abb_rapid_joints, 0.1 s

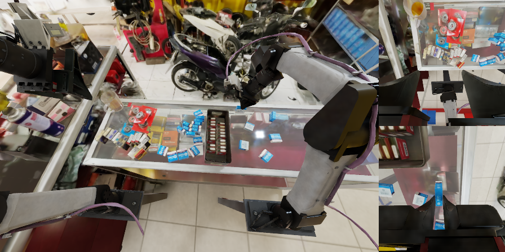R joints 9 126 114 -74 -21 -75, 425 -210 85, 0 37 -93, 100 -8 -3, 15. L joints 11 85 109 -87 6 10, 274 353 300, 47 -2 -88, -1 -100 1, 87. Camera 53 5 550, 47 5 -88, 6 -100 -2
T_ROB_R: MoveAbsJ [9.3,126.4,113.9,-73.7,-21.1,-74.9], vmax, fine, tool0;
T_ROB_R: g_MoveTo 14.6;
T_ROB_L: MoveAbsJ [11.0,85.1,109.4,-86.9,6.1,10.2], vmax, fine, tool0;
T_ROB_L: g_MoveTo 87.0;

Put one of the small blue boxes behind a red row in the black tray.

T_ROB_R: MoveAbsJ [13.2,123.0,118.6,-78.5,-20.3,-71.7], vmax, fine, tool0;
T_ROB_R: g_MoveTo 0.0;
